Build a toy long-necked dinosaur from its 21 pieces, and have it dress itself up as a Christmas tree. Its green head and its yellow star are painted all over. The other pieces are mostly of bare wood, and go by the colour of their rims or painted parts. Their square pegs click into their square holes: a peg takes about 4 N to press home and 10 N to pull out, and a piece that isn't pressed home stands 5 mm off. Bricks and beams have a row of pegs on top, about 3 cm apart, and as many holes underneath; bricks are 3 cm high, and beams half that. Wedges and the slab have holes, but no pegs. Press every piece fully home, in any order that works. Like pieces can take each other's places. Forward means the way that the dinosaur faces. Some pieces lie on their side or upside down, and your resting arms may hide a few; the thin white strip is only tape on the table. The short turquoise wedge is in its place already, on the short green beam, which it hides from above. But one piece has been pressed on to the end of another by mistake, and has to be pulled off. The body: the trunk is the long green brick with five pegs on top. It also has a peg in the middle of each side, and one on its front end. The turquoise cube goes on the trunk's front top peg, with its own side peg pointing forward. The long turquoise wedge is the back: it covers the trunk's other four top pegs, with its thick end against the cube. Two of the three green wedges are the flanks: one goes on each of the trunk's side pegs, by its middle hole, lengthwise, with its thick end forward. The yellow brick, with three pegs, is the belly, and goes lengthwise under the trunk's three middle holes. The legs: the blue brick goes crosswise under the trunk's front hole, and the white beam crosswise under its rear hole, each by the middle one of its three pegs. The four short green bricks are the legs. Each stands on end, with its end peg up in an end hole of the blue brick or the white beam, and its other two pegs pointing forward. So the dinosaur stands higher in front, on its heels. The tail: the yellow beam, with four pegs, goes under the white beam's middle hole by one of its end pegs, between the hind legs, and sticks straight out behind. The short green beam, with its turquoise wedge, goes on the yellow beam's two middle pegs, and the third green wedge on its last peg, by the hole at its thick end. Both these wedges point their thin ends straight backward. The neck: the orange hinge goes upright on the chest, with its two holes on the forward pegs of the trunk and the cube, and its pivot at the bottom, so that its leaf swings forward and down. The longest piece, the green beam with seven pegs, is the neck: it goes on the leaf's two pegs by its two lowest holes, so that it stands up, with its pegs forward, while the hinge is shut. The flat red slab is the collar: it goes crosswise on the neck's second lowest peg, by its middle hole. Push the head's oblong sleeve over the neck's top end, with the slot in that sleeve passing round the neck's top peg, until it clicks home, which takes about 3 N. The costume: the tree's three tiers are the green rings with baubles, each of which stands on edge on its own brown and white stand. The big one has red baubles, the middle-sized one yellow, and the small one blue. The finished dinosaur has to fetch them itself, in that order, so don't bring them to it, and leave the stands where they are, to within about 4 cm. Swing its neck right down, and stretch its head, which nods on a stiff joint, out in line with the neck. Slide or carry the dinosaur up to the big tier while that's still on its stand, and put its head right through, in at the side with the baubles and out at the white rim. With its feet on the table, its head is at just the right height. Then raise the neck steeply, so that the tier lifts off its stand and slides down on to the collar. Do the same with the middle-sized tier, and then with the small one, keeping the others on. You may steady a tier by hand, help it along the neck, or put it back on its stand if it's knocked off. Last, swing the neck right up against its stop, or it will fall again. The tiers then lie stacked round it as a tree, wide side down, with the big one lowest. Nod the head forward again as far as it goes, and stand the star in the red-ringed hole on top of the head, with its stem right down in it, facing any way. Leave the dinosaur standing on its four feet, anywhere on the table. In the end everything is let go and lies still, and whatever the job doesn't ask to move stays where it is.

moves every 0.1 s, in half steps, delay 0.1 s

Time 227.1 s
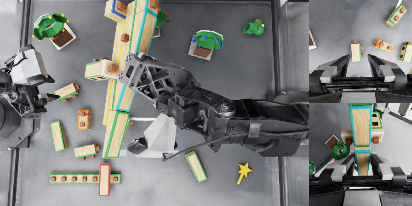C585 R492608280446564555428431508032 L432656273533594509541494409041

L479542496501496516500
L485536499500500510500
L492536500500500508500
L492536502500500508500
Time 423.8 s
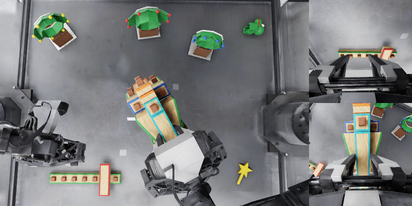C585 R508618248472576559587494549031 L443659224500596472600501503046

L578504464
L558504473
L558508473
L561510472
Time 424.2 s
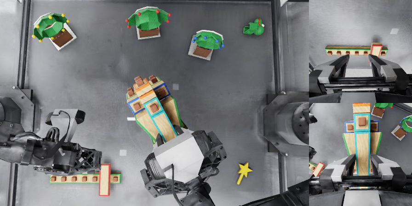C585 R508618248472576559587494549031 L453660219499596473600502503046

L561510470
L554508474
L538516479
L525520484
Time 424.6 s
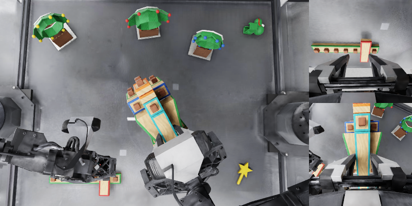C585 R508618248472576559587494549031 L461661215499596473600502503046

L517522486
L518518488
L516516488
L514514491
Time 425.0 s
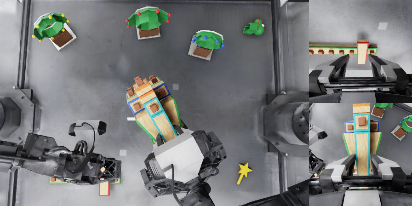C585 R508618248472576559587494549031 L463665213499596474600502503046

L514514489
L514514491
L510510492
L509504494
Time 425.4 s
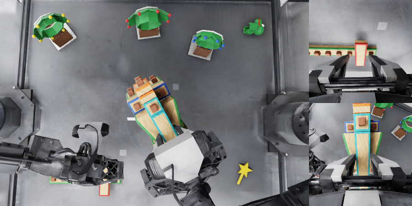C585 R508618248472576559587494549031 L464667212499596474600502503046

L507502496
L507500496
L507502494
L505500497
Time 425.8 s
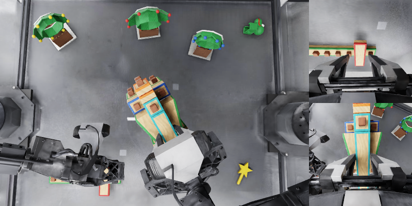C585 R508618248472576559587494549031 L465667211499596474600502502046

hold
hold
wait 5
L502506498
L499514496500502500500
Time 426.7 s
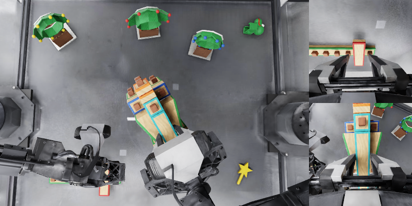C585 R508618248472576559587494549031 L465668211499597474600501502046

L501518494
L499520494
L497514497
L495514497
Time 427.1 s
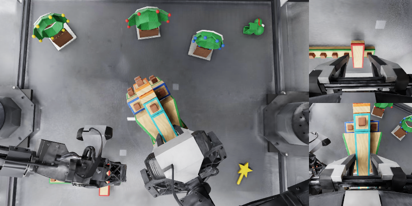C585 R508618248472576559587494549031 L466670210500597474600500501046

L495516497500502500500
L493516497
L491518498
L489520498
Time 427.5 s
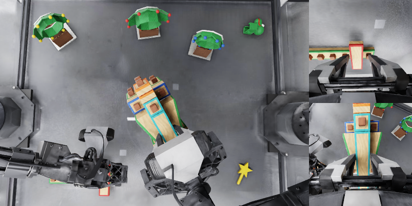C585 R508618248472576559587494549031 L467672209501597474600499500045

L487518499
L490512502
L488510503
L488510503
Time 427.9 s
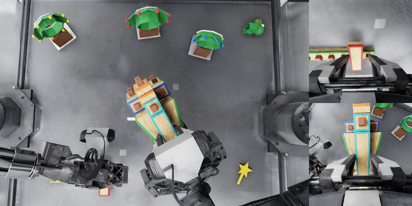C585 R508618248472576559587494549031 L467673209501597474600499500045

L486510503
L486510503
L490508502
L490508502498502502460
L490508502500502502460
L491506504500500502468
L493504504500500502470
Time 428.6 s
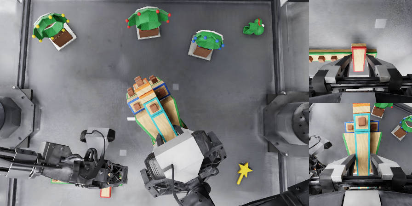C585 R508618248472576559587494549031 L467673209501596473600499499031

L493504504500500502470
L492504502500498502470
L492504502
L493504504
L493506504
L492504502
L493506504
L493506504
L493506504
L492504502
L493506504
L493504504
L492504502
R497516476493514497490 L495476503
R495534450489528494490 L496450501
R493542430486538493490 L490436519499494504490
R493544420484540493490 L497428531495488503490
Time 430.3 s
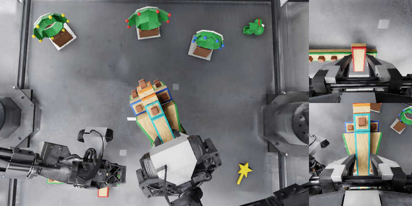C585 R507622245481578560592493539031 L464671209498597474600502500031

R493542422484538493490 L490440555494476510490
R494538426484538493490 L483454571493468514490
R497524447489526494490 L484470557494474511490
R497526447489526494490 L472478557491474514490
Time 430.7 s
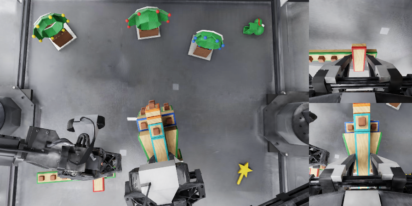C585 R506631232499583556598490516031 L462662219494596471599509512031

R497528439487532495490 L460480560490468519490
R499522449489526496490 L470482550491474514490
R503508469493512497490 L464484549491472514490
R502496483 L454484551488468519490
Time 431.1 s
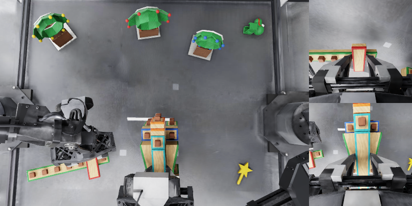C585 R505636226509585551599488502031 L456661227490593465595520525031

R504492491 L444480555484462522490
R502492491 L444480555482458522490
R505494493 L441480541480458521490
R505494493 L440480536480460521490
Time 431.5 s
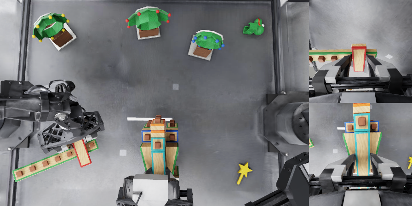C585 R505636225509585551599488502031 L448658235487589456586532540031

R503494495 L448476526478460519490
R503494495 L454476522478460519490
R501494496 L473472516475460518490
R502494498 L487468513475460516490
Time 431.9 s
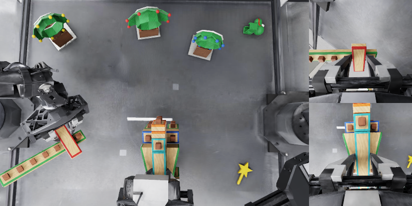C585 R506635225510586550599488501031 L440654241490580441569548554031

R500496500 L507464513474460514490
R500496500 L521460514472460514490
R500496502 L545456517472460514490
R500496502 L564452523472462512490
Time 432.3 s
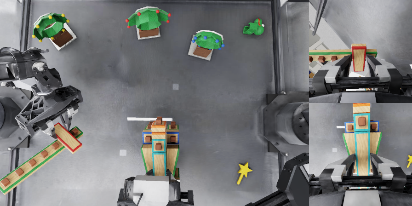C585 R506635224510586550599488501031 L443649243498570429552562559031

R500496502 L551462519481474506490
R500496502 L556466521483478506490
R500496502 L564464523481478508490
R500496502 L575460527479474509490
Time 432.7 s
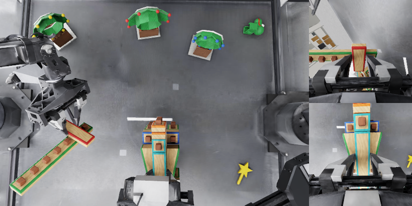C585 R506635224510586550599488501031 L451644246504563423542569559031

R500496500 L578458530479476507490
L581460532479478507490
L581462532479480507490
L557470525484484503490
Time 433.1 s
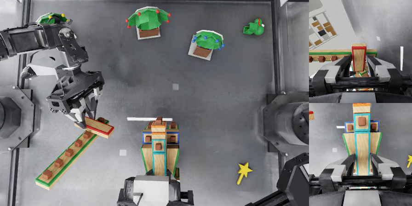C585 R506635224510586550599488501031 L464639250511555417531577556031

L557468526484484503490
L566466531481482506490
L576462537477482507490
L555468529482486504490
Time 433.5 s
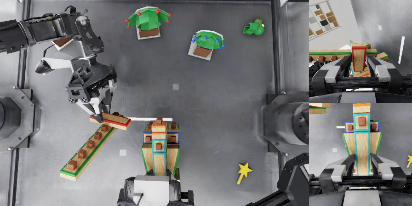C585 R506635224510586550599488501031 L475635254516548414523583550031

L553468529482486502490
L563464533479486505490
L574460541475484506490
L554468531482488502490
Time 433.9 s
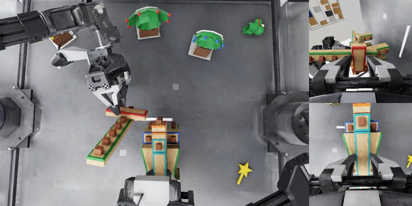C585 R506635224510586550599488501031 L487631258520538410515590541031

L552468532482488502490
L556466533479488505490
L557464535476488503490
L536470525485492499490
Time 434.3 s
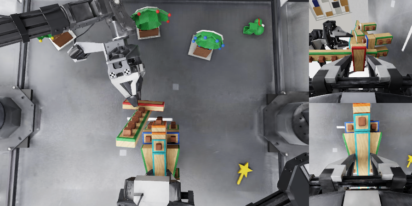C585 R506635224510586550599488501031 L495630262524530408509594533031

L531470520487492499490
L532472516486492501490
L527472512486494501490
L516476500491496498490
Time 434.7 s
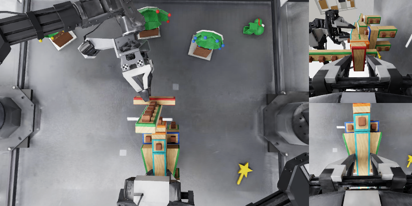C585 R506635224510586550599488501031 L501628264527523406506597525031

L509480494495498497490
L506480489
L504482483
L502484479
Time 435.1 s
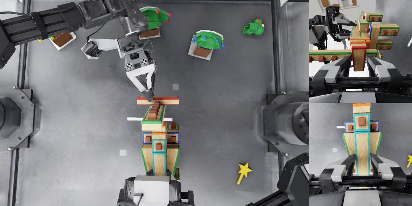C585 R506635224510586550599488501031 L502629263527522406506597525031

L500484482
L499480486
L500476492
L499472496497498495490
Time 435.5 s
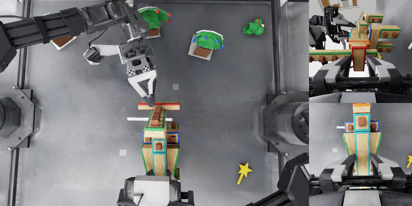C585 R506635224510586550599488501031 L502630261527522406505597524031

L500472498497498495490
L500474498
L498474498
L496476499
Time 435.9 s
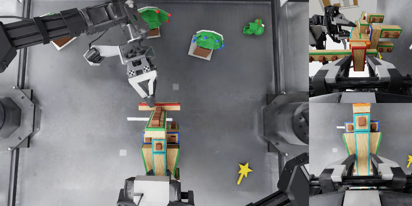C585 R506635224510586550599488501031 L503629260528521406505597523031

L498480498
L498490500
L500496500
L500498502
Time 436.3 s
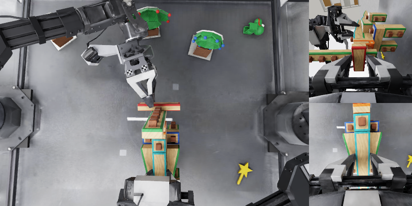C585 R506635224510586550599488501031 L502627260528520406507597523031

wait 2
L498502498
L497502497502502500490
L499504494
L499504494
L499504494
L499504494
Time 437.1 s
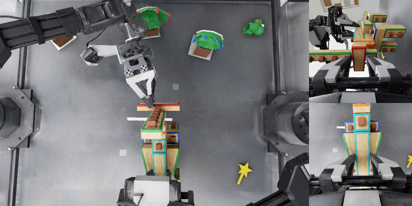C585 R506635224510586550599488501031 L502627260528520406507597523031

L501502494
L501504496
L501504496
hold
hold
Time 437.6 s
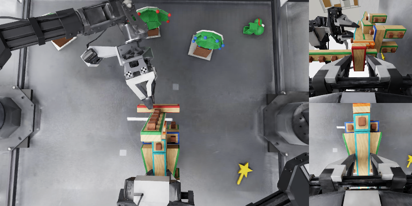C585 R506635224510586550599488501031 L502627259527520406507597523031

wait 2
L497504497
R500500502 L496504493502502502490
L499502494
L499500496501502504490
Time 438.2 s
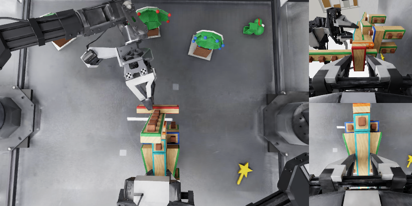C585 R506635224509586550599488501031 L502628259527521406507597524031

L499496494498502500490
L499494494497504497490
L503494493497502497490
R499500504 L505494493
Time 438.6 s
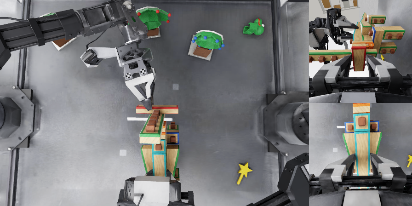C585 R506635224509586550599489502031 L501627258526521406507597524031

R499502504 L507498496498498500490
R499502506 L509500496501496504490
R499502506502502500490 L505504495502500502490
R500500508 L501506494
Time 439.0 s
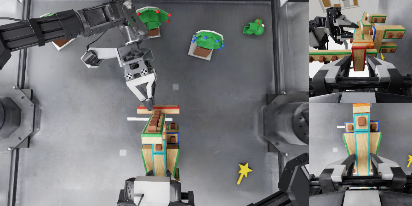C585 R506635224509586550599489502031 L502627258528521406506597524031

R498500509 L498502490
R498500511 L498498490500504498490
R498500511 L498500490
R498500511 L498498490
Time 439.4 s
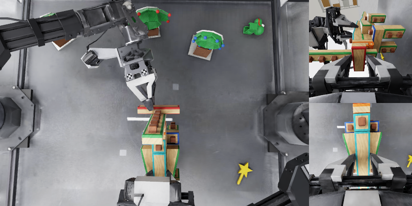C585 R506635224509586550599489502031 L502628258528521406507597524031

R498500511 L498500490
R498500511 L498500490
R500500508 L498500490
R498500509 L498498492
R500500508 L498500492
R500498508 L500500492
R498500511 L500500492
R498500509 L501500494
R500500508 L499498496
R500500508 L500498500
R500500508 L499498496
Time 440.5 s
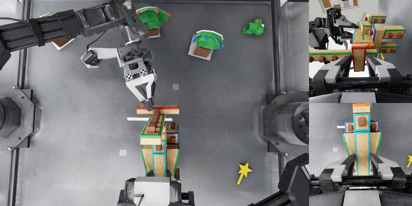C585 R506635224509586550599488502031 L502627258527521406507597524031

R498500511 L498498492
R498500509 L499498494498502502490
hold
L502498500498500500490
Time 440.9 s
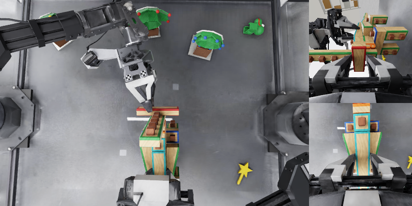C585 R506635225509586551599488502031 L502627257526521406508597523031

R500498502 L504496499497498497490
R499498504 L504500501500498498490
R499498506 L506504499
R497500507500502500490 L502506500503498503490
R499500506 L500508498504500507490
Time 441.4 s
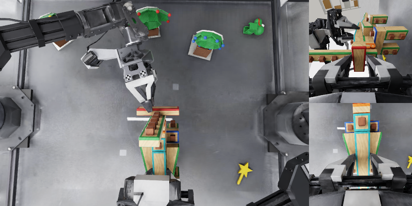C585 R506635225509586551599488501031 L502627257526520406509597523031

R499500506 L497506495501502504490
R499500506500504500490 L495504495500504500490
R498498509 L497502495
R498498511 L500502492498502502490
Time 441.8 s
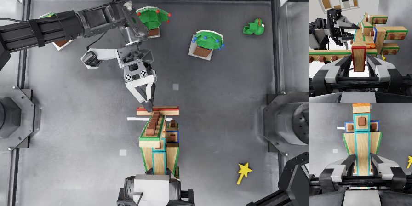C585 R506635225509586551599488502031 L502627258526521406508597524031

R500500508 L501502494
R500500508 L500502492
R498498509 L501504494
R498498511 L501504494
R498500509 L500502492
R498498509 L500502492
R498500509 L500502492
R498498509 L500502492
R497498513502504502490 L499502488
R496496519502506502490 L500506482497504503490
R494496522504506501490 L499506476495506503490
R495494524502506502490 L499506476495506503490
R493496526504508501490 L498508472497506503490
R494494530504508501490 L499510466497508503490
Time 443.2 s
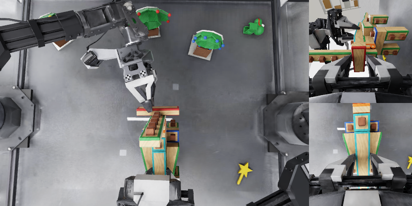C585 R506635226509585551599488501031 L502627257526520406509597523031

R491494535505508503490 L497510460497510503490
R493494534504508501490 L497510460497510505490
R492494537504510501490 L497510458497510505490
R491492543505512503490 L496512454497512505490
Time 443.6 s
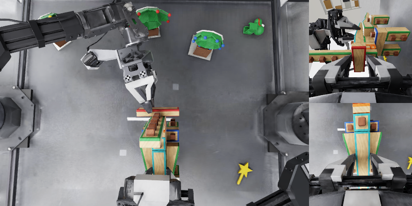C585 R506634226509585552599489501031 L502626257526519405509597522031

R491494545505512503490 L496512452497512505490
R500500500500500500490 L500500500500500500490
R500500500
R499498504 L499502496
R499498504 L501502496
R498498502 L500500500
R500500500 L501500504
L501500504
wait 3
L501502504
hold
L500502502500500500522
L500502502500500500522
L500502502500500500519
R499498494 L503502512
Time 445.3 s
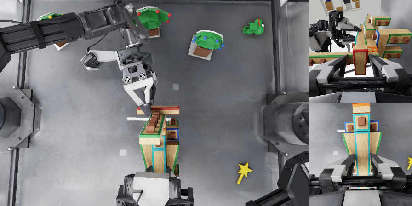C585 R506634227510585552599488500031 L501626256525519405510597522051

R501500494 L502502510
R501500494 L502504510
R501500494 L502502510
R499500494 L502504510
R499500494 L502504510
R499500494 L496498529
R499502494 L489492554
R501504494 L482492541
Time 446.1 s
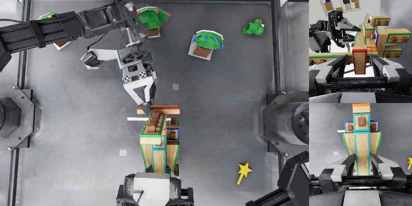C585 R505634227510585552599489500031 L501626258524520405510597523051

R499502496 L480494513
R504496507500486500490 L480500465
R506490519500474502490 L479504431
R510484528502470502490 L482502416
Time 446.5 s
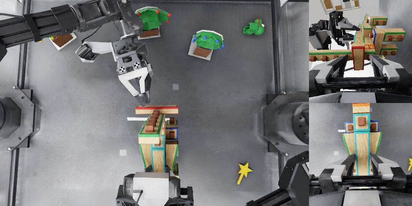C585 R505634228506585553599489506031 L498627258526520406509597523051

R514480534502464502490 L458492438
R513480542502458502490 L434484461
R513484540503460503490 L435474510
R514490538502464502490 L443474547
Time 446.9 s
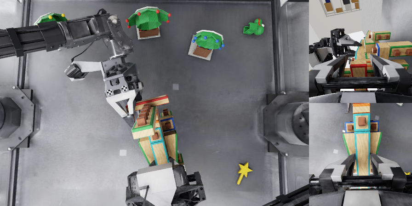C585 R507631232494585553596490526031 L491626250525520405510597523051

R513496532502468502490 L453474568
R515496530500468502490 L451474568
R515498530500468500490 L451472564
R514500528500468500490 L452472562
